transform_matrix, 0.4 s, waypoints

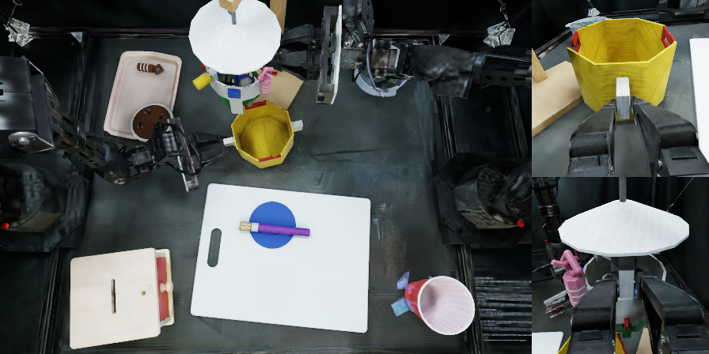R 195 -10 269, 10 99 -3, 100 -10 -1, 13. L 119 74 59, 29 -95 -13, -96 -28 -8, 12. Camera -117 2 721, 24 -2 -97, -1 -100 1
right matrix: 0.018 0.995 0.096 0.195 0.031 -0.096 0.995 -0.010 0.999 -0.014 -0.033 0.269; gripper: 0.013
left matrix: -0.044 -0.957 0.287 0.119 -0.144 -0.278 -0.950 0.074 0.989 -0.083 -0.126 0.059; gripper: 0.012

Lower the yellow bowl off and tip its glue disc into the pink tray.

right matrix: 0.016 0.995 0.096 0.195 0.032 -0.097 0.995 -0.011 0.999 -0.012 -0.033 0.269; gripper: 0.000
left matrix: -0.004 -0.972 0.235 0.107 -0.181 -0.230 -0.956 0.022 0.983 -0.046 -0.175 0.071; gripper: 0.000
